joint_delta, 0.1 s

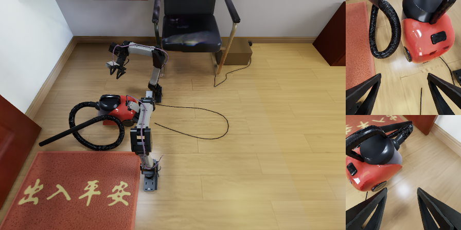R joints -15 74 75 -67 -40 -61, 290 -315 272, 47 53 -70, 80 -59 9, 59. L joints -91 93 82 -67 -39 -71, 99 17 216, 63 -19 -76, -27 -96 1, 90. Camera -146 661 1146, 0 -57 -82, -100 0 0

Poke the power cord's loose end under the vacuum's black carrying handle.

R514550509477403313493 L387599544445435356494
